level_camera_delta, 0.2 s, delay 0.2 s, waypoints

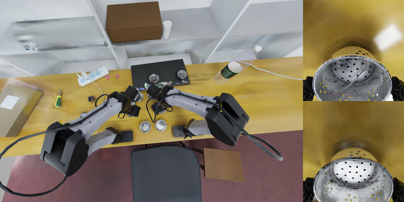R 60 665 167, 1 100 -2, 87 0 49, 84. L -149 664 143, -1 100 -1, 98 0 -22, 84. Camera 700, -1 95 32, 100 2 0

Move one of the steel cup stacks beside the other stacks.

R500500500500500500487 L500500500500500501487
